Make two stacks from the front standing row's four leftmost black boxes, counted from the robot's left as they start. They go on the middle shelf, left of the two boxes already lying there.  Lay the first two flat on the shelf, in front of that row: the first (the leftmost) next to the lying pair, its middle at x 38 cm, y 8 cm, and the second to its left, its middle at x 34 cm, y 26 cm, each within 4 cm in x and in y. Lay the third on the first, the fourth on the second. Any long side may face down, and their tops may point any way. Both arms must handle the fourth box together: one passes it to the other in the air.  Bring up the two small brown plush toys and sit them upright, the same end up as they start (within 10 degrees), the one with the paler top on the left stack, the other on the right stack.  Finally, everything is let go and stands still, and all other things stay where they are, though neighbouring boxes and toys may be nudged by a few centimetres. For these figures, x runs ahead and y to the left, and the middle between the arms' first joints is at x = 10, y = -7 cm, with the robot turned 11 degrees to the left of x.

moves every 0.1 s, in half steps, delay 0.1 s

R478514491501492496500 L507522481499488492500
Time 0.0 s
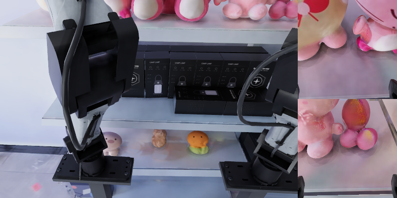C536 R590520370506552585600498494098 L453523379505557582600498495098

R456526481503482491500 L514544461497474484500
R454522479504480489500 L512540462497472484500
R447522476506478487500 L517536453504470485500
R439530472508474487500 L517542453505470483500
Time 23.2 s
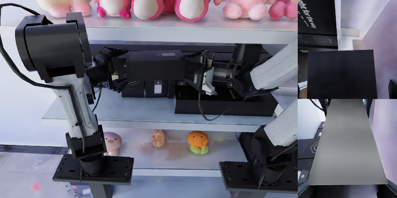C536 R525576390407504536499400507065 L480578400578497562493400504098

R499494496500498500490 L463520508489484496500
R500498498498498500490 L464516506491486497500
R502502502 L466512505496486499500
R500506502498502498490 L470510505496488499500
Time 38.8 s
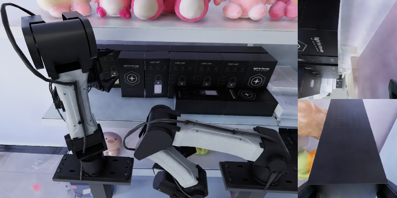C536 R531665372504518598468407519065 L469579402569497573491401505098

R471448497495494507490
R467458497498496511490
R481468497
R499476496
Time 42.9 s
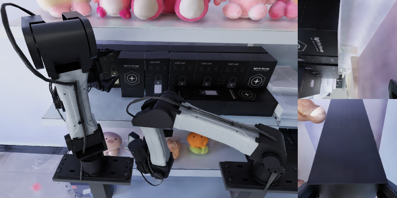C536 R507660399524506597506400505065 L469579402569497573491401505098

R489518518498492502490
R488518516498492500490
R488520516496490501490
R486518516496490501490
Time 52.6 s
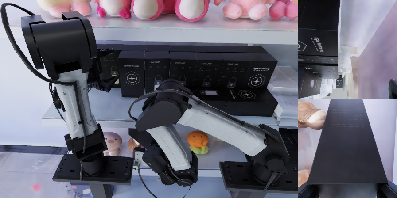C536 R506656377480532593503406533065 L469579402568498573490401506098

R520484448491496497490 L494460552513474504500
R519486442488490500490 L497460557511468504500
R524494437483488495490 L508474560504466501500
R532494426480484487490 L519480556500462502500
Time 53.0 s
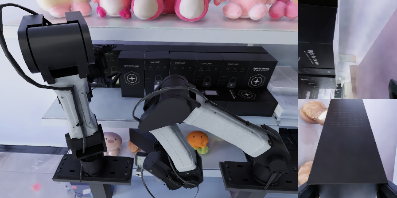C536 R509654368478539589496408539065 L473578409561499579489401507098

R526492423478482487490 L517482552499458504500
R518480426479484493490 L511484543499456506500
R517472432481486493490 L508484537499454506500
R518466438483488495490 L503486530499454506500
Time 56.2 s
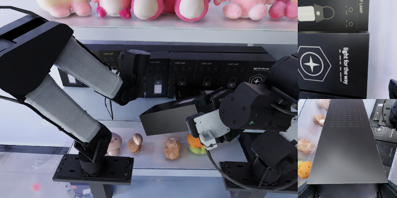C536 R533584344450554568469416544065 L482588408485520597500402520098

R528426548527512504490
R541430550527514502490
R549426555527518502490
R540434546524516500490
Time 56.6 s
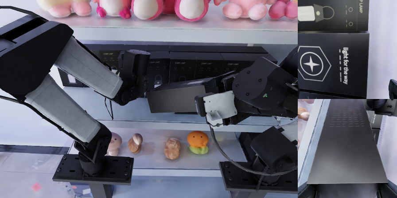C536 R539575352452544575480411540065 L482588408485520597500402520098

R550450545525518494490
R555464542523520492490
R559470541523522492490
R548480535520520489490
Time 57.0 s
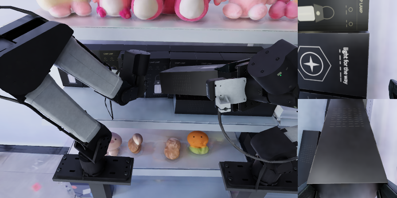C536 R548569358459536584488407534065 L482588408485520597500402520098

R540488524516516487490
R533500517512512486490
R529502514508510489490
R524502512508510489490
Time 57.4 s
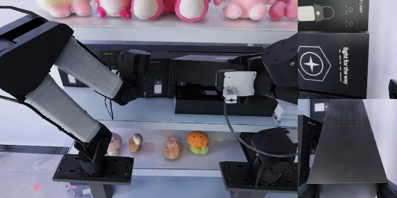C536 R554567362466530589494405529065 L482588408485520597500402520098

R518502509506508489490
R513504506504506489490
R513504506504508489490
R513504508505508491490
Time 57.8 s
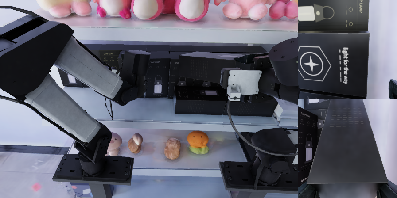C536 R557566363469527591496404527065 L482588408485520597500402520098

R513504508503508491490
R509504505503504491490
R496508501500498486490
R490510500498496486490
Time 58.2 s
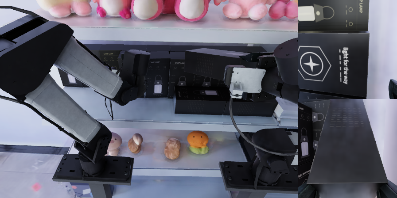C536 R560565364473525593499403525065 L482588408485520597500402520098

R490510500498496486490
R490510500498496488490
R488510498498496488490
R488510498496496490490
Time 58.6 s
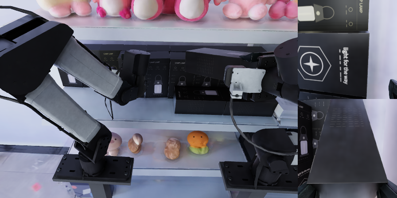C536 R561565364474525593497403525065 L482588408485520597500402520098

R492508499497498492490
R494504499
R496502499
hold
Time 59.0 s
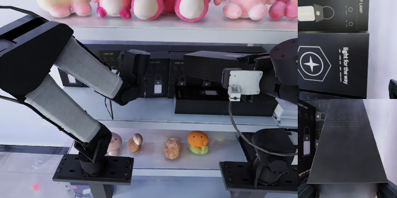C536 R559566364473527593494404526065 L482588408485520597500402520098

hold
hold
hold
L504498524500504500500
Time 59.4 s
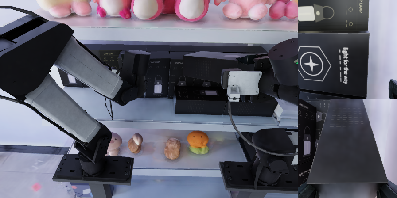C536 R559567364474527592493404527065 L482588408485520597500402520098

L505496546
L504498562
L502500564
L501512546490502502500
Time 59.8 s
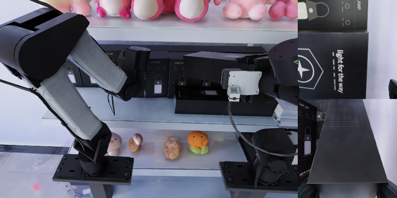C536 R559567364474528592494404527065 L483588416485520597500402520098

L501520530482502501500
L497520519482502499500
L494514515485500496500
L495520509489498496500
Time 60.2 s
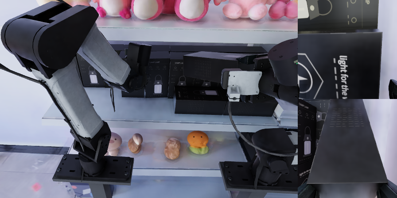C536 R559567364474527593494404527065 L483591419486529595503405530098

L497526505491498495500
L494534501489498496500
L494536499489498496500
L491544497486496498500
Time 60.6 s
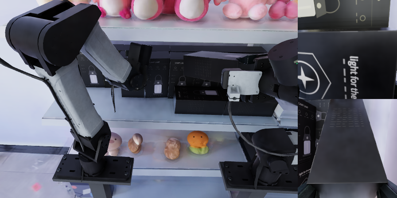C536 R559567364474527593494404526065 L484593420486531594502405532098

L489556496482496499500
L488552486484498501500
L486546474486498502500
L482544466485498505492
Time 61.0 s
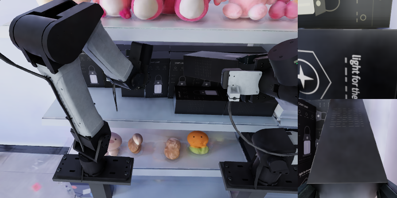C536 R559567364474527593494404526065 L484593421486531594500405532098

L479542461487496504492
L477540447492496503490
L475542431497494505494
L472542417499494506491
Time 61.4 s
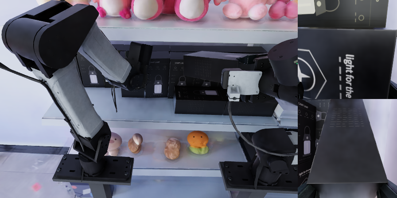C536 R559567364474527593494404526065 L484591417487529595498404529086

L471542411501492506494
L469546412499492506491
L469546412499490506494
L474548415499494506491
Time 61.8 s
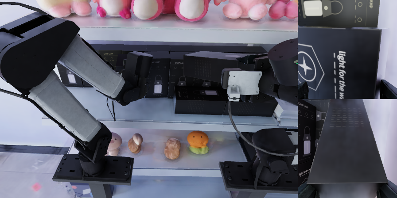C536 R559567364474527593494404526065 L483591405487523596498403523076

L480548416497498507494
L479532449497498507506
L480516479497498507509
L482502499499498504515
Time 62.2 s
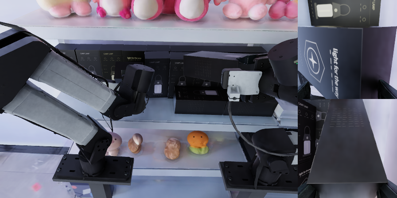C536 R559567364474527593494404526065 L483594396488521597499402521078

L482496503499498504510
L483490507500498502515
L485480509504496499510
L489488506500496498505
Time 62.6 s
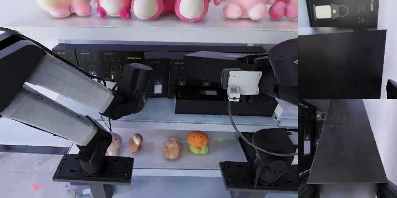C536 R559567364474527593494404526065 L482593397488521597501402522098

L491498506493496497500
L493502505487496494500
L497500507484496490500
L499498508482496487500
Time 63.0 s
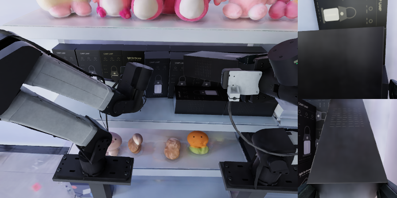C536 R559567364474527593494404526065 L481597396487532594507406533098

L502496510481496485500
L500494510482494487500
L500494510482494489500
L500496510490494489460
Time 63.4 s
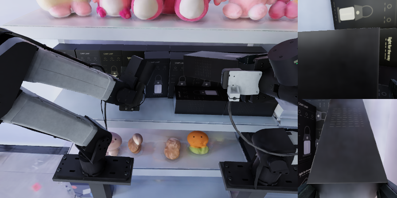C536 R559567364474527593494404526065 L481600396487546588507412547098

L500496510498494490460
L495498509501492492472
L491500510499490496485
L479480495512486498485
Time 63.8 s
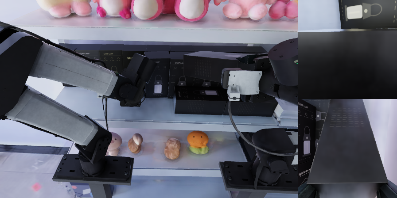C536 R559566364474527593494404526065 L482601396487549586504413550066

L464460479524484498485
L464460476524486498490
L468462479522486498490
L475474484516488501490
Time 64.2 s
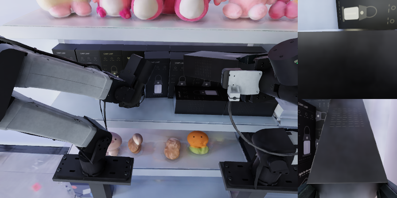C536 R559566364474527593494404526065 L481598393488545589503411545066

L478482487512490500490
L477484494512488500490
L475484498512486500490
L475486498510486500490
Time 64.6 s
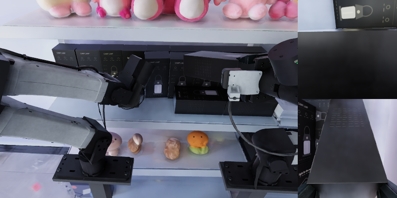C536 R559566364474527593494404526065 L481598392490544589504410544066

L476486500510486500490
L476484500510486500490
L478486500510488500490
L484490501508490501490
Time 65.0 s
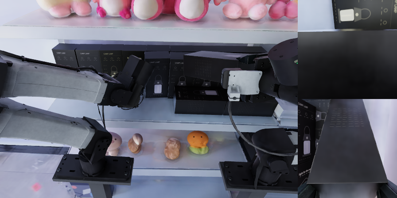C536 R559566364474527593494404526065 L479597392487541590503409542066

L490496500504494499490
L496496501
hold
hold
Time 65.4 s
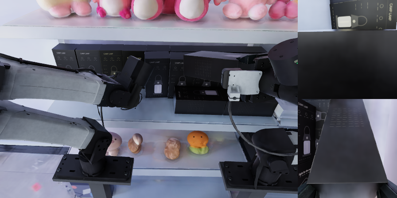C536 R559566364474527593494404526065 L478596392484539590502408540066

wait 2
L503506506492514499490
L504514512484526501490
L498512512482534501490
L498512512484540501490
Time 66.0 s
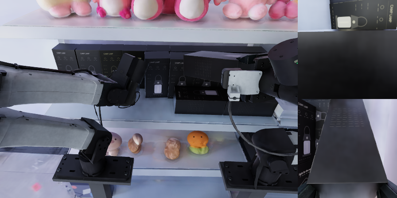C536 R559566364474527593494404526065 L475596393488542590501410543066

L499504508488542500490
L503502506492544501490
L511502502494544501490
L514500502496544501490
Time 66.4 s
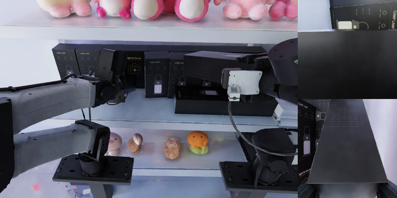C536 R559566364474527593494404526065 L469595395495545589504411545066

L518500499498544500490
L518498497500544500490
L519496495502544500490
L522494496504544497490
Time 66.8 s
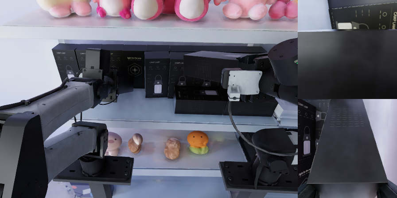C536 R559566364474527593494404526065 L464595395502546589509411546066

L524498496502546498490
L526504496499548496490
L524482500508548497490
L523456506516550497490
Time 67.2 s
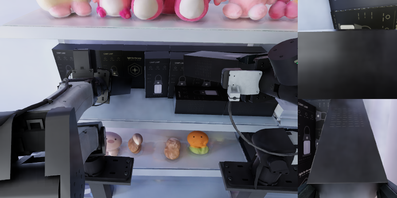C536 R559566364474527593494404526065 L460597395509548587513413547066

L524450508520550499490
L524446508522552498490
L522442509526552498490
L516438510530552495490
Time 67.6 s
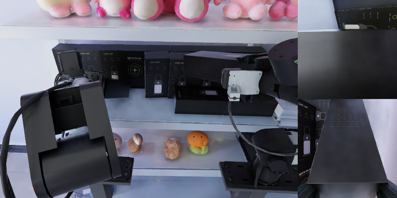C536 R559566364474527593494404526065 L456599395517548586516413546066

L512440512532554495490
L508444513533554493490
L506448513535552492490
L504450513539550490490
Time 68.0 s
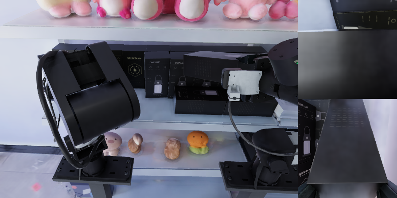C536 R559566364474527593494404526065 L450600396527545585518411541066

L503454516539546490490
L499460516539542490490
L517484505533536489490
L534506495524532486490
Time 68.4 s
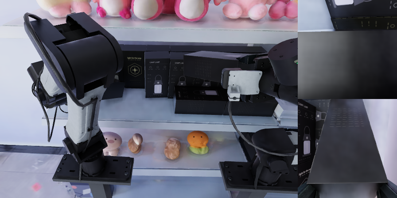C536 R559566364474527593494404526065 L445603398533538586520408533066

L546516486517528483490
L547534478509524480534
L539536479506520485534
L537548478502518486521
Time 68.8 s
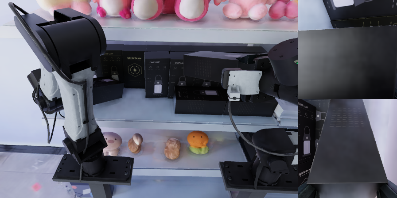C536 R559566364474527593494404526065 L445608399536535586522407529098

L535548480502518489500
L523520482505516493500
L510488486506516499500
L505474483509514503500
